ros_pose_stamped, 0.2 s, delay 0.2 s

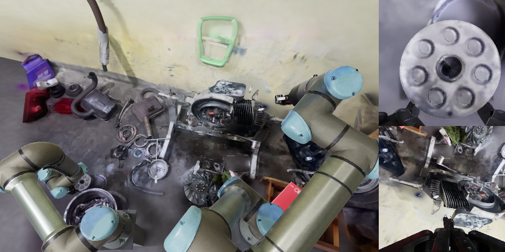R 373 -364 909, 49 0 -87, -3 100 -2, 0. L 329 767 24, 6 -15 -99, -92 -40 0, 81. Camera -114 -8 1547, 52 -1 -85, -1 -100 0
right_pose: {position: {x: 0.3734, y: -0.3639, z: 0.9086}, orientation: {x: -0.016, y: 0.967, z: -0.007, w: 0.254}}
right_gripper: {position: 0.0003}
left_pose: {position: {x: 0.3289, y: 0.7667, z: 0.0241}, orientation: {x: 0.833, y: -0.547, z: 0.069, w: 0.047}}
left_gripper: {position: 0.0809}

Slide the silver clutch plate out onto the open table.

right_gripper: {position: 0.0000}
left_pose: {position: {x: 0.3401, y: 0.7451, z: 0.0250}, orientation: {x: 0.831, y: -0.550, z: 0.070, w: 0.047}}
left_gripper: {position: 0.0802}
